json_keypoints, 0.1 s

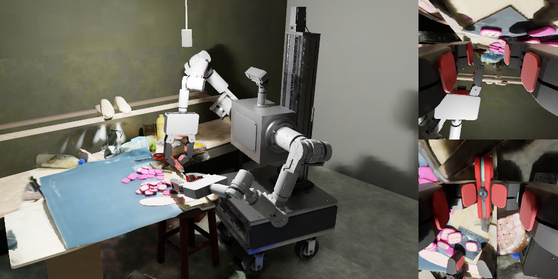R 454 -218 42, 12 1 -99, -99 -3 -12, 3. L 500 -20 44, 20 -95 -26, 98 21 -1, 72. Base. Camera 1001 1546 855, -36 -87 -34, -92 38 0
{"right": {"points": [439.4, -219.0, 160.8, 465.2, -218.0, 43.1, 442.4, -218.8, 40.3]}, "left": {"points": [476.6, 93.9, 75.1, 545.2, -10.1, 43.7, 455.3, -29.1, 44.6]}, "base": [0.0, 0.0, 0.000]}

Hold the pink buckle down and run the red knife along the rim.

{"right": {"points": [439.4, -219.3, 160.8, 463.8, -218.1, 42.9, 443.9, -218.7, 40.5]}, "left": {"points": [476.5, 93.8, 75.1, 546.1, -10.0, 43.8, 454.2, -29.4, 44.7]}}
